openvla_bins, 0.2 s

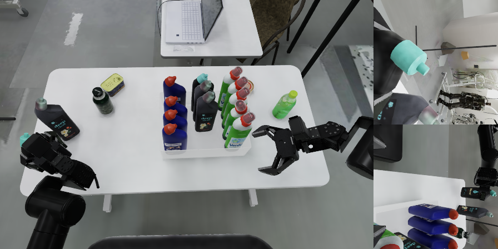R 197 86 682, -85 27 45, -3 -88 47, 104. L -469 65 708, -82 -32 48, 53 -73 42, 82. Camera 851, 2 -47 -88

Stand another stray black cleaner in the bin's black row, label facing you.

128 128 128 128 128 128 248 128 116 106 128 128 128 96
